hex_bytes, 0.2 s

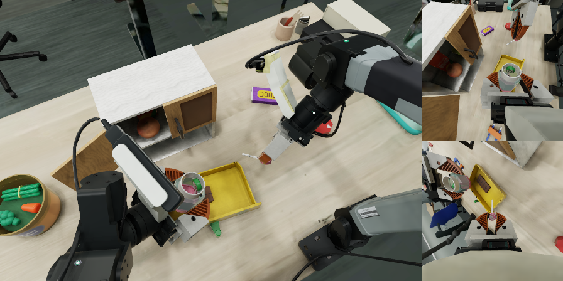R 124 528 234, -51 80 -33, 40 56 73, 25. L -46 531 153, 56 61 56, 67 8 -74, 63. Camera 659, 0 89 46, 100 0 0

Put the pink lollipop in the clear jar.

8966407E08E67EAC44E648008008008008008008F4
